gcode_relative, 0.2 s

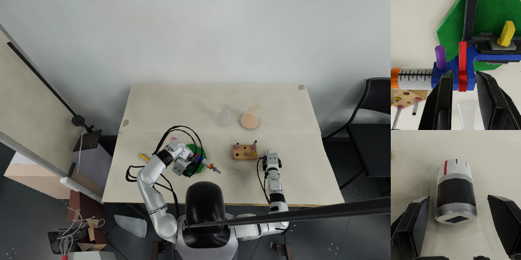R 354 -365 24, 85 -24 -48, -13 -96 24, 57. L 312 51 137, 26 -14 -95, 62 78 6, 21. Camera -96 17 1053, 53 1 -85, -3 -100 -3

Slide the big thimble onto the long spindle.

T1 G91 G1 X4.0 Y-0.7 Z-2.1 A0.0 B0.0 C0.0 S57.1
T2 G91 G1 X0.0 Y0.0 Z0.0 A0.0 B0.0 C0.0 S22.7
